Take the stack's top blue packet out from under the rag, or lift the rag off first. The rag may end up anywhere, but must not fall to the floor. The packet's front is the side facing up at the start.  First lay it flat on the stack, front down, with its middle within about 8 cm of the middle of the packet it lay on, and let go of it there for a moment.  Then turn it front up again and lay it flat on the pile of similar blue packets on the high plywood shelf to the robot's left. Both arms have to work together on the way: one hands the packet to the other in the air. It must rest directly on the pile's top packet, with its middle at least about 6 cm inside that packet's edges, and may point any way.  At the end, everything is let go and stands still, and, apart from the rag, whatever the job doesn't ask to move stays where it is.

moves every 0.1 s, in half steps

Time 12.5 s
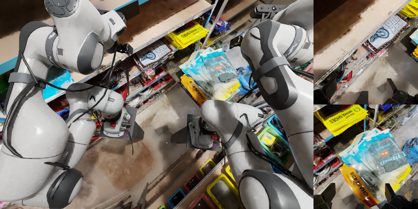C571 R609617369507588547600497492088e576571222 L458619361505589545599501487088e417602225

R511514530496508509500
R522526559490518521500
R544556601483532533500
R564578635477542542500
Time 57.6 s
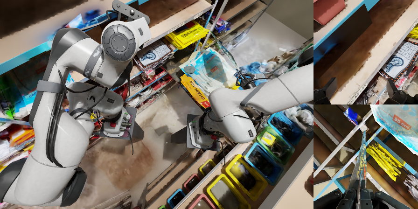C571 R661687384464501593428563472006e646575306 L470603371484560578590541487088e419604224

R458356504460474592494 L585468523536516539500e512464509
R454362505457472590494 L591474520534516539500e512460509
R452370507452470587494 L598482516532518540500
R452376507450470584494 L606490512532522540500
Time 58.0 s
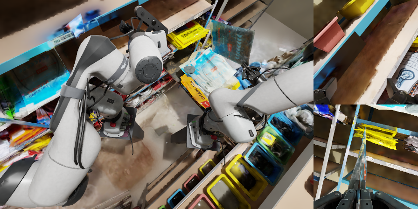C571 R655667385450500587415521451006e636563303 L482598373481540589578561489088e422602224

R449384510447468580494 L609504508530522540495
R447390510444468579494 L610514503528524543495
R445398513440466576494 L609524501526524543500e540478503
R444404515437464572494 L609528501524524544500e548480501
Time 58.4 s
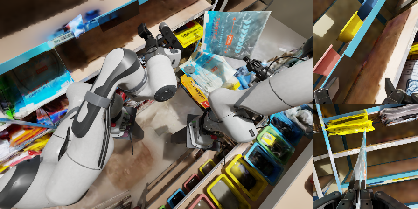C571 R647652386436500577426474438006e627557302 L498598372486521597561578492083e425602224

R444414517433462567494 L609542499522524542500
R445420519431462563494 L611552499520524543500
R443430519428460560494 L608566495519524545500
R441436522425460556494 L605578494519526545500
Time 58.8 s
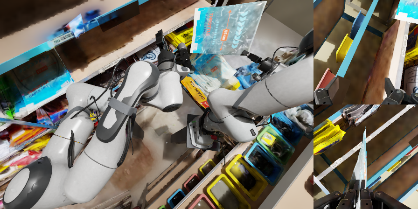C571 R637641388422500563453434442006e622554302 L514605370497508600541591494083e431603223

R441446522425460550494 L601590491517526545500
R443454521428460545494 L596598490515526546500e559514497
R447462520431462539494 L587610486513526546500e553518498
R450468522434464534494 L581620485509526547500
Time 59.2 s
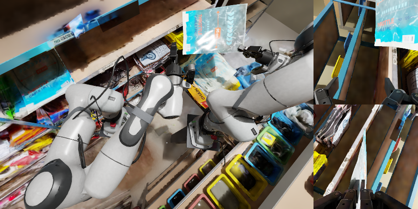C571 R626635390411500546480409463006e620554305 L528619367511499599517598499083e438607222

R452478522435464529494 L565612487505522540500
R452484523434464526494 L550596493503518532500
R460492524443470521494 L529560500503510520500
R471494523453474517494 L513532505502506510500
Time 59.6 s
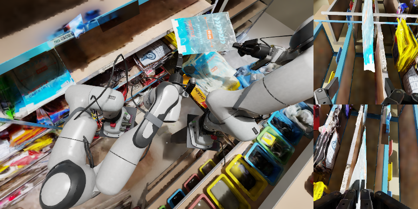C571 R617632392405501531495401489006e619554308 L536632364520500598501600499083e442610222

R488496517470482511494 L504512509
R503496514481490508494 L500504510e513500501
R513496511491494504494 L498502511e513500501
R515496511495496503494 L498502511
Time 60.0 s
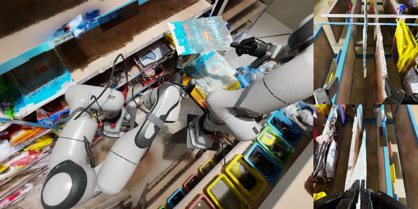C571 R614633392404501526498400498006e620555310 L536633365521500598500600500083e442610222

R515494511495498503494 L500500510
R515494511 L499500506
R512496509
R510498508
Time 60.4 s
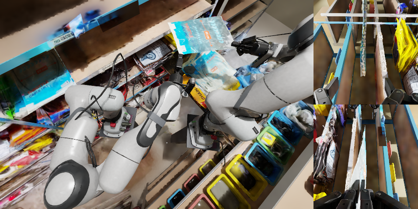C571 R616632393403501525499400500006e621556311 L536633366521500598500600500083e444610222

R505498505
hold
hold
hold
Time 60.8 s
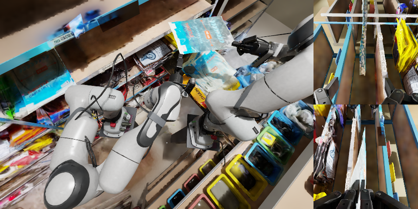C571 R616632394403500525500400501006e622557311 L536633366521500598500600500083e444610222

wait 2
R493498487
R488498474
R479498454
R473498436
R466496424 Le499486502
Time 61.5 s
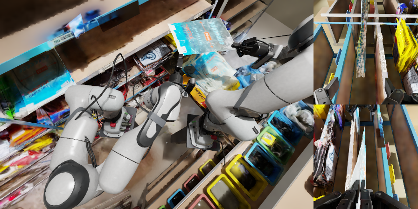C571 R615632390403499524502400502006e621556310 L536633366521500598500600500083e444610222

R463494418505502497494 Le499484504
R464494426505502495494
R467496436505502495494 L498504500
R473498455505502495494 L498506500498498500460
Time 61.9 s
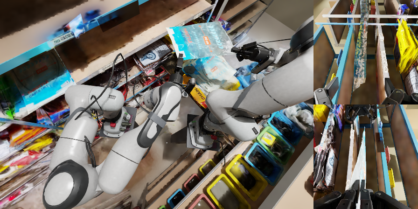C571 R613631381403499524502400502006e618553306 L536632366522499598501600501081e444610222

R476500469505502497494 L498506500498498500460
R483500479505502497494 L498506500498498500460
R486502483505502497494 L498504500498498500460
R488502484505502497494 L498500500498498500460
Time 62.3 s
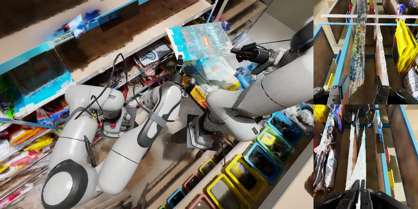C571 R611631380403499524502400502006e616552305 L536633366522500598500600500047e444608222

R488502484505502497494 L498498500500498500460
R489502486 L500498500500498500460
R492502492 L502498500500498502467
R497502497 L502498500502500501475
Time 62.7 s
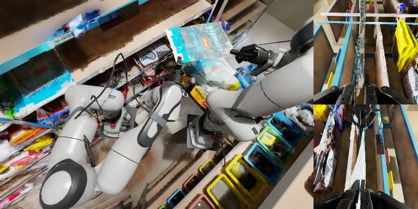C571 R610631378403499525501400500006e615551304 L536633366520500598501600500011e444607223

L502500500500500502485
L502502500500500502492
R499504504 L502502500500500502493
R499504504 L502502500500500502493
R499504504
R499504504
R499504504
R499502504
R499502504
R499502504
hold
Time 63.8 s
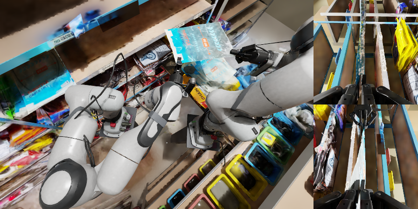C571 R610631378403500525500400500005e614551304 L536633366520500598500600500006e444607223

hold
hold
hold
hold
R500500500500500500539
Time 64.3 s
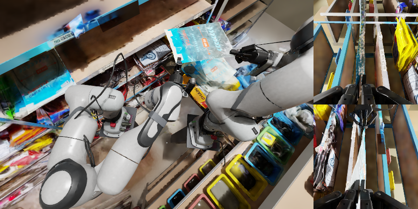C571 R610631378403500525500400500006e614551304 L536633366520500598500600500006e444607223

R500498500500500500539
R500498500500500500537
R502498500500500500527 L497498503
R506498499500500500517 L492498508
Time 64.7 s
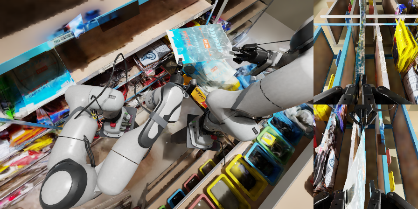C571 R609631378403500525500400500041e614551304 L537633365521500598499600500006e444607223

R506498499500502500507 L490498509
R506498499 L491498506
R506498499 L493498504
R506498499 L494498501
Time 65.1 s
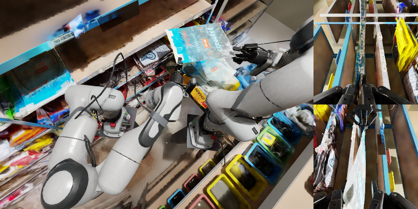C571 R609631378403500525500400500044e614551304 L537633366520500598499600500006e444607223

R506498499 L496498499
R504498499 L496498499
L496498499
L498498499
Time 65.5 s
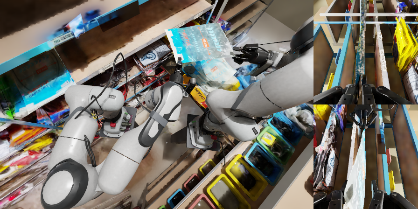C571 R610631378403500525500400500044e614551304 L536633366520500598499600500006e444607223

R518498496 L498496499
R535498490 L500496498
R562498484 L484496500500494498494
R580500475 L468498503500486498494
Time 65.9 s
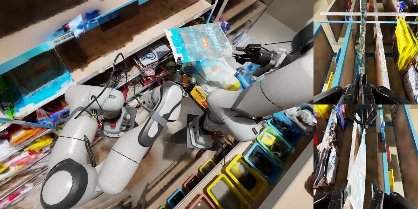C571 R615631377404501528498400499044e616551303 L535633366519500598500600500006e444606223

R592502470499494502500 L427498511500466500493
R598506469499494504500 L393504515498448500493
R584508474497492505500 L371514518495436505493
R571510479497492505500 L366524517491432506493
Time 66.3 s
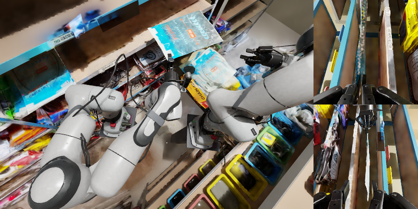C571 R627630373404502529498400499044e621554303 L519630369494497600504600504007e442601224

R544510486499492504500 L369524512491432506493
R525508492499490504500 L373522511491432506493
R511506493499490504500 L376518506491430506493e569448531
R505504495499492502500 L377514502494430508493
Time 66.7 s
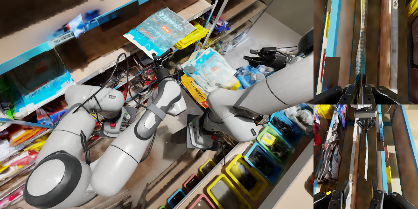C571 R631631372404501528499400499044e624556304 L496631371460499592503600503007e445594227

R503504493499492502500 L379512493493430506493
R501504494499492502500 L381510484493430506493
R501504496499494502500 L381508472493430506493
R502504500 L381506466493430506493
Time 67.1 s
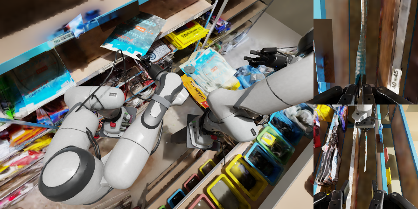C571 R632631371403500526500400500044e625556305 L475632369430500571502600502007e455591230

R500504502 L381504458495430505493
L383502455495430505493
L382500451495430503493
L380500450495430503493
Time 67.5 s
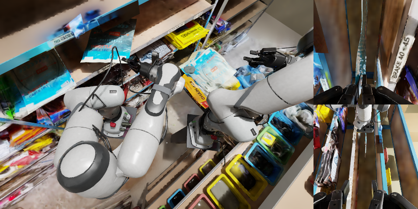C571 R632632372403500525500400500044e626557306 L454632362409500542502600503007e464590234

L377500448492432502493
L372500445492432502493
L366500443494432499493
L363500441493430497493
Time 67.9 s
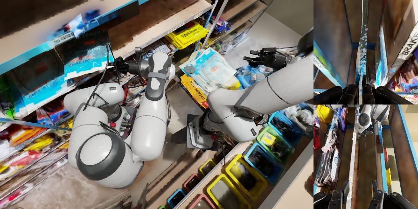C571 R632632372403500525500400500044e626557306 L434633353400500508501600503007e475589241

L366500443495432497493
L368502446495434497493e589490584
L375506449495438495493
L382508451497442495493
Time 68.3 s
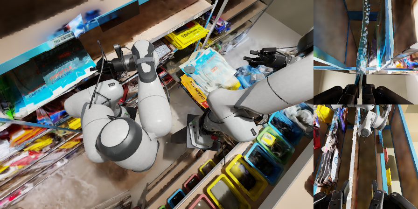C571 R632632372403500525500400500044e626557306 L414633344404502474501600503007e487589252

L390512460496448493493
L395516471498452492493
L416524483500464490493
L435530493502474489493
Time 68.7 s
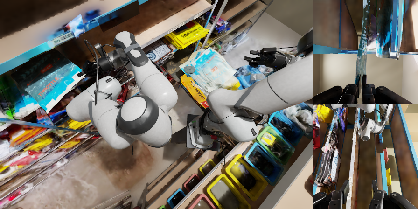C571 R632631372403500525500400500044e626557306 L399635337414505450503600504007e498588267

L462538503503488487493
L482546510505498487493
L493548514507502484514
L495546513509504484500
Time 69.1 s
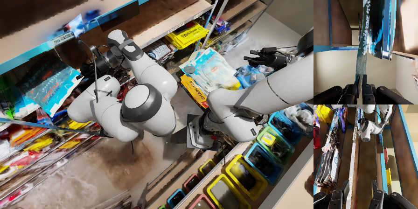C571 R632631372403500525500400500044e626557305 L396641336417512445510599506011e500586274

L493544512510504483516
L490546511514504480509
L488546509514506480516
L488546509514506480515
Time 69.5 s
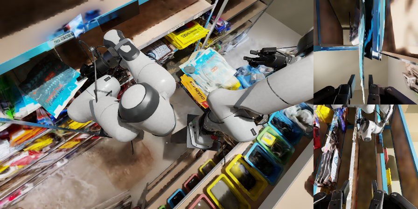C571 R632631372403500525500400500044e626557305 L396646336419521446518598512032e499584273

L490538509510506483515
L492532510509506488506
L513522513506506490500
L533514517505506495500e479476490
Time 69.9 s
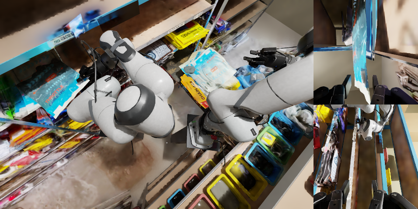C571 R632631372403500525500400500044e626557305 L396649335420527447523596515042e497583272

L560506521503506495500
L581500522
L598496524
L604494525
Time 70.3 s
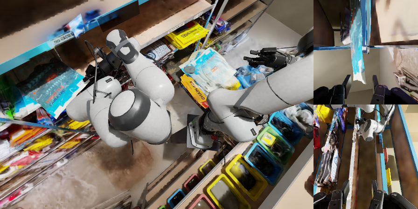C571 R632631372403500525500400500044e626557305 L405649337419529449525596515042e495582268

L591494522
L576496519
L551498515
L531500511
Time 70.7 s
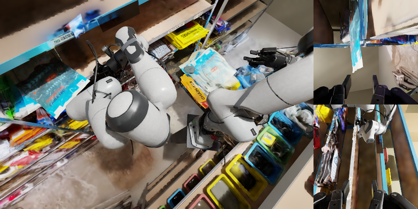C571 R632631372403500525500400500044e626557305 L415648339419530450526595516042e493581266

L518502508
L514502507
L510502506
L506502507
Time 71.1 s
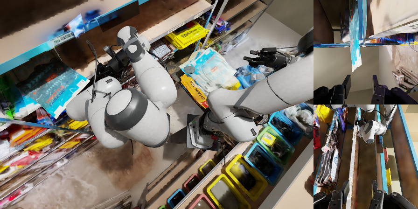C571 R632631372403500525500400500044e626557305 L417648339419530450525595516042e493580267

L501500504
hold
L498496500
L498496500
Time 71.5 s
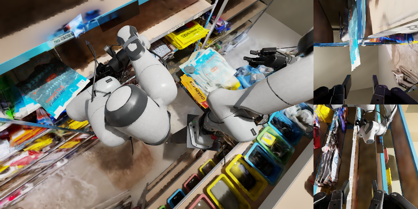C571 R632631372403500525500400500044e626557305 L417649339419530449526595516042e493579268

L498494500
L498496500
L496496501
L496496501
L498496500
hold
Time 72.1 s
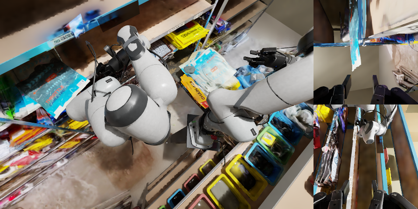C571 R632631372403500525500400500044e626557305 L417648339419530449525596515042e493579268

hold
hold
hold
hold
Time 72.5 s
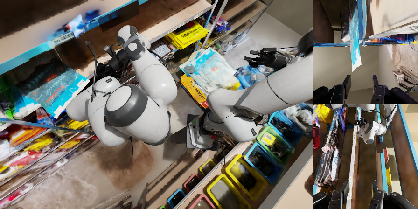C571 R632631372403500525500400500044e626557305 L417648340419529449525596515042e493579268

hold
hold
hold
hold
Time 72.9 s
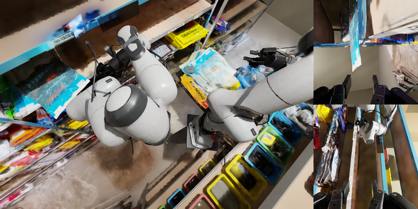C571 R632631372403500525500400500044e626557305 L417648340419529449525596515042e493579268

hold
hold
hold
hold
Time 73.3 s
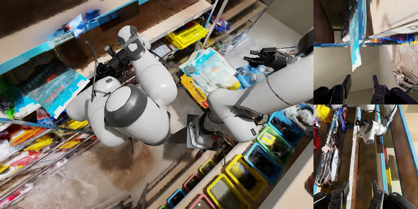C571 R632631372403500525500400500044e626557305 L417648340419529449525596515042e493579268

done
